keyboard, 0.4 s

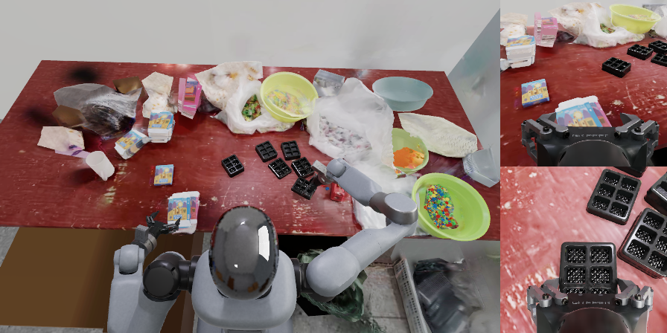R 310 1307 670, -29 94 18, 54 0 84, 92. L -341 1158 462, 22 56 80, 96 3 -28, 102. Camera 1359, 1 85 52, 100 -1 0

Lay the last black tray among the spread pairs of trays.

R> a44 r16 w26 e6 x11
